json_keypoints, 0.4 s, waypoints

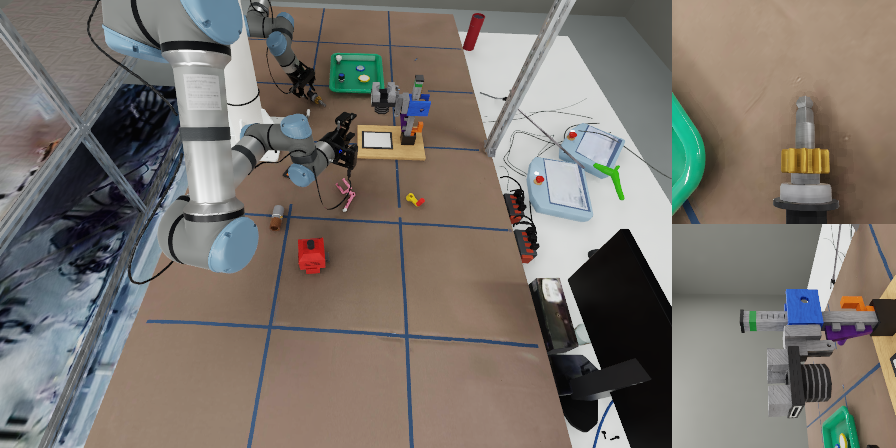R 416 -165 236, 47 88 -10, -3 -10 -100, 72. L 208 288 34, 35 26 -90, -61 -66 -43, 49. Camera 410 -1103 1005, -3 57 -82, 100 6 1
{"right": {"points": [360.2, -270.4, 247.6, 417.4, -160.4, 281.7, 414.9, -169.2, 190.2]}, "left": {"points": [166.5, 256.7, 141.9, 187.1, 265.5, 19.1, 229.2, 311.3, 48.8]}}

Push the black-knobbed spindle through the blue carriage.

{"right": {"points": [360.2, -270.4, 247.7, 417.4, -160.4, 281.9, 414.9, -169.3, 190.1]}, "left": {"points": [168.6, 258.2, 137.1, 189.1, 267.2, 14.2, 231.4, 313.1, 44.2]}}
